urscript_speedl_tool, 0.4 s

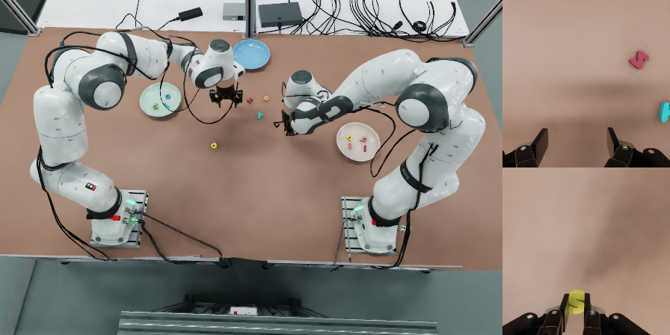R 172 1134 636, 0 100 -3, 31 -3 -95, 20. L -96 1112 758, 2 100 1, 100 -2 -3, 69. Camera 1198, 1 93 38, 100 -1 0

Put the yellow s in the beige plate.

speedl(in_tool([0.256, 0.137, 0.000, -0.01, 0.01, 0.10]), a=5) # right
rq_move(255) # right
speedl(in_tool([-0.010, 0.242, 0.035, 0.01, -0.01, 0.17]), a=5) # left
rq_move(56) # left
